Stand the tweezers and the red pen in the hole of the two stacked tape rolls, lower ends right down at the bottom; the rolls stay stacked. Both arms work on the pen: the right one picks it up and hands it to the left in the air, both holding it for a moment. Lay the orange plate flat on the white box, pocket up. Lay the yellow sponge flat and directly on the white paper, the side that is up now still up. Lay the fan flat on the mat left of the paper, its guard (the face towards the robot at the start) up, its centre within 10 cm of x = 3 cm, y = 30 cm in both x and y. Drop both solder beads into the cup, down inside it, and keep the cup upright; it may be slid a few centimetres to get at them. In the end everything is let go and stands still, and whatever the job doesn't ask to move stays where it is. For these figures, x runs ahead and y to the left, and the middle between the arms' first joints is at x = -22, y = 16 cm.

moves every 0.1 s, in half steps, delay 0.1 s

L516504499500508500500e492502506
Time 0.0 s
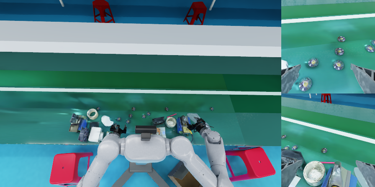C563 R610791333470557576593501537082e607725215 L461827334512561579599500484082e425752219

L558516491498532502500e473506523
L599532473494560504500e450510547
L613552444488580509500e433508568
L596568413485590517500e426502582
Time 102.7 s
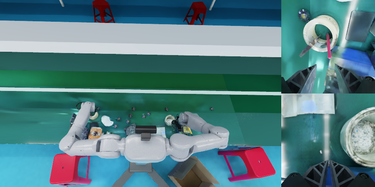C563 R592847333488599500503500600002e627731284 L381824360467593517508521402029e395743276

R483500529
R485500529
R485500529
R485500529
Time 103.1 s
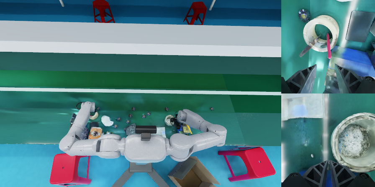C563 R590847339488599500503500600002e626732288 L381824360467593517508521402029e395743276

R485500527
R487500525
R487500523
R489500521
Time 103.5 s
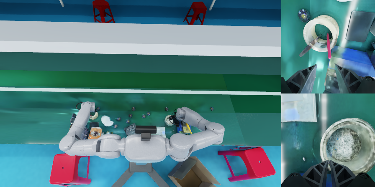C563 R588847344488599500503500600002e624734291 L381824360467593517508521402029e395743276

R489500519
R491500514
R492500508
R494506506
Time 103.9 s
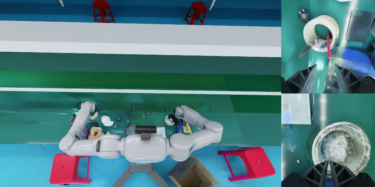C563 R587847346488599500503500600002e623735293 L381824360467593517508521402029e395743276

R496510504
R494512504
R494512500
R494512500
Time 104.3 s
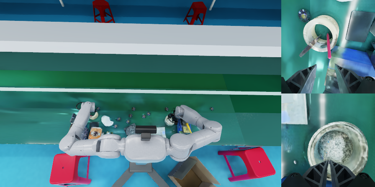C563 R586849348488599501503500600002e622736294 L381824360467593517508521402029e395743276

R494512500
R494512500
R494512498
R496512498
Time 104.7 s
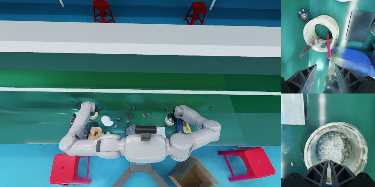C563 R586850349488599501503500600002e621737295 L381824360467593517508521402029e395743276

R496512498
R494512498
R494512498
R494512498
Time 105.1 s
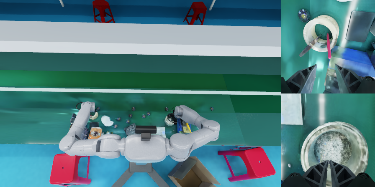C563 R586852349488599501503500600002e621738296 L381824360467593517508521402029e395743276

R496512498
R496508496
R496506494
R496504494
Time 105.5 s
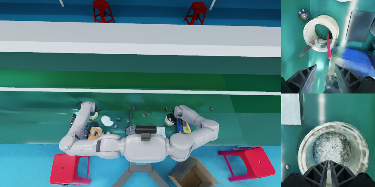C563 R586853349488599501503500600002e620739297 L381824360467593517508521402029e395743276

R496504494
R496504496
R496504496
R498502496
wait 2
R500500500500500500518
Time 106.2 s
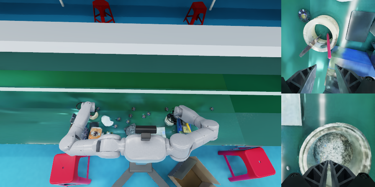C563 R585853349488599500503500600002e620739297 L381824360467593517508521402029e395743276

R500500500500500500518
R500500500500500500512
hold
hold
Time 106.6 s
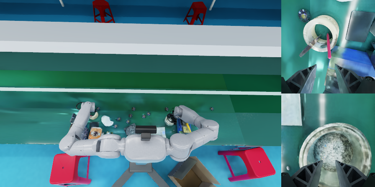C563 R585853349488599500503500600019e620739297 L381824360467593517508521402029e395743276

hold
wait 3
R500488500
R500476500
R502468502
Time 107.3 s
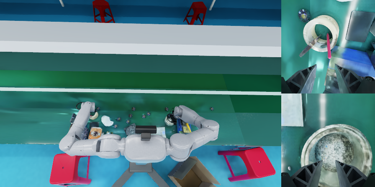C563 R585852348488599499502501600019e621738296 L381824360467593517508521402029e395743276

R502466506
R502470506
R502482506
R504492506
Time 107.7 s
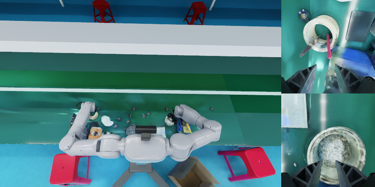C563 R585847348488599500503501600019e622736295 L381824360467593517508521402029e395743276

R502496506
R502496506
R502496504
R502498504
R502498504
hold
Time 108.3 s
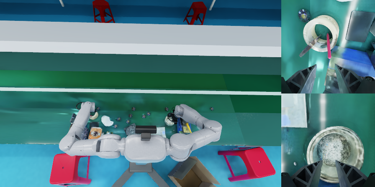C563 R585847349488599500503500600019e622735294 L381824360467593517508521402029e395743276

hold
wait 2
R511504475500504496500e507492488
R532510418499516486500e524472459
R543510362497522480500e533458434
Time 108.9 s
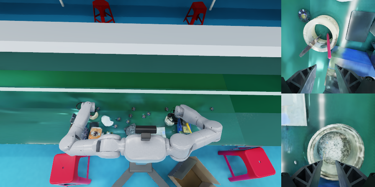C563 R588847343493600502508499600019e624733292 L381824360467593517508521402029e395743276

R533502370495518484500e527462441
R515496433496508494500e512480469
R503496486
hold
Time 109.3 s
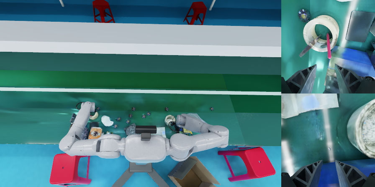C563 R592848327500600500516500599019e627729284 L381824360467593517508521402029e395743276

hold
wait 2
R498512498
R498524498
R498532496
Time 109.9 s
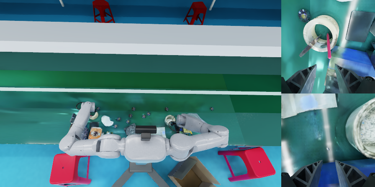C563 R593849328500600500516500599019e627729285 L381824360467593517508521402029e395743276

R496530494
R496526494
R496524494
R498522496
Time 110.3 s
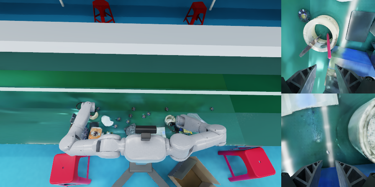C563 R592854328500600500516500599019e626732287 L381824360467593517508521402029e395743276

R498520496
R496518496
R496518494
R496514494
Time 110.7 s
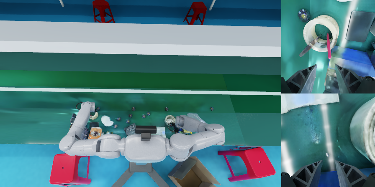C563 R592857328500600500516500599019e625734289 L381824360467593517508521402029e395743276

R498512496
R498512496
R498514496
R498512496
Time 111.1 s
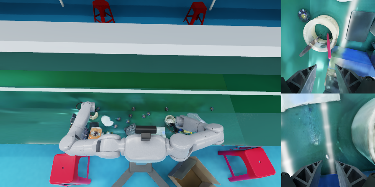C563 R592859328500600500516500599019e624735290 L381824360467593517508521402029e395743276

R498512496
R498512496
R498512496
R498512496
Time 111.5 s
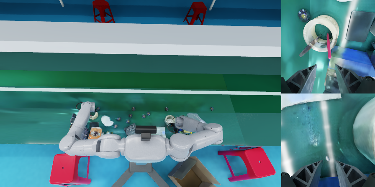C563 R592861328500600500516500599019e624736291 L381824360467593517508521402029e395743276

R496510496
R496510494
R498508496
R498506496
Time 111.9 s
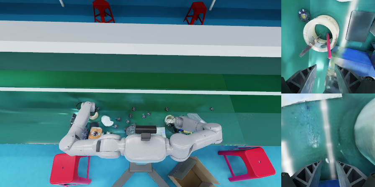C563 R592863328500600500516500599019e623737291 L381824360467593517508521402029e395743276

R498506496
R498506496
R498506496
R498506496
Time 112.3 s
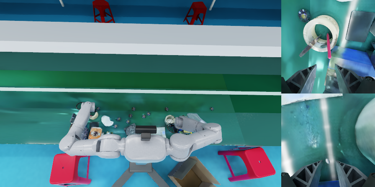C563 R592863328500600500516500599019e623737291 L381824360467593517508521402029e395743276

R498506496
R498506496
R498506496
R498506496
R498506496
R498506496
R498506496
R498506496
R498506496
R498506496
R498506496
R498506496
R498506496
R498506496500500500494
R498506496500500500494
R498506494500500500490
R498506492498500500492
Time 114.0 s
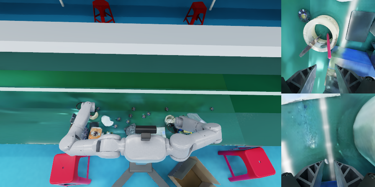C563 R592863329500600502516498599010e623737291 L381824360467593517508521402029e395743276

R495506488498500500494
R495506486496500500495
R495506486496500500495
R495506486
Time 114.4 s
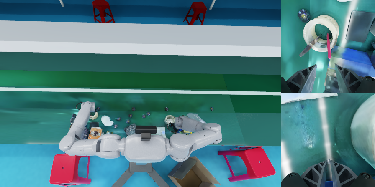C563 R592863329501600502516498599004e623737291 L381824360467593517508521402029e395743276

R495506486496498500504
R495506486
R495506486
R497494486
R497482486
R500472494
